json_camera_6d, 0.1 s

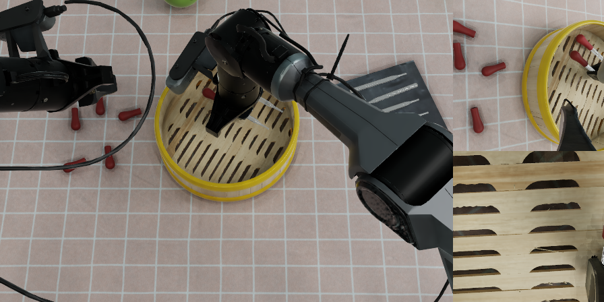R 17 -63 898, 1 31 95, 53 -81 25, 5. L -160 -83 737, 46 -9 88, 88 -11 -47, 28. Camera 865, -2 -35 -94
{"right": {"position": [0.017, -0.063, 0.898], "rotation": [-0.849, -0.500, 0.173, 0.529, -0.810, 0.254], "gripper": 0.005}, "left": {"position": [-0.160, -0.083, 0.737], "rotation": [-0.137, -0.990, -0.033, 0.877, -0.105, -0.468], "gripper": 0.028}}

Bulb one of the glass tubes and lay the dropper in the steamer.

{"right": {"position": [0.019, -0.065, 0.897], "rotation": [-0.848, -0.497, 0.183, 0.529, -0.812, 0.249], "gripper": 0.000}, "left": {"position": [-0.185, -0.082, 0.774], "rotation": [0.402, -0.913, -0.067, 0.861, 0.402, -0.310], "gripper": 0.029}}
